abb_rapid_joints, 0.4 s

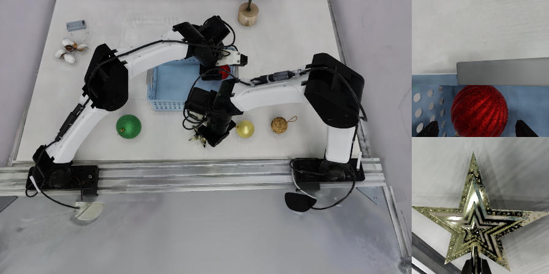R joints 69 111 70 -42 -8 26, 107 -50 32, -10 15 -98, 68 -71 -18, 8. L joints -53 148 132 -47 2 44, 365 -83 55, 24 -37 -89, -95 8 -29, 72. Camera -222 -19 876, 38 -1 -93, -3 -100 0
T_ROB_R: MoveAbsJ [69.1,110.7,69.6,-42.0,-7.6,25.6], vmax, fine, tool0;
T_ROB_R: g_MoveTo 7.6;
T_ROB_L: MoveAbsJ [-53.0,147.8,132.3,-47.4,2.3,43.7], vmax, fine, tool0;
T_ROB_L: g_MoveTo 72.4;

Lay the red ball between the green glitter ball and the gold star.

T_ROB_R: MoveAbsJ [68.9,111.7,68.2,-40.1,-7.7,25.5], vmax, fine, tool0;
T_ROB_R: g_MoveTo 0.0;
T_ROB_L: MoveAbsJ [-53.5,150.7,134.0,-44.9,1.5,42.6], vmax, fine, tool0;
T_ROB_L: g_MoveTo 71.4;
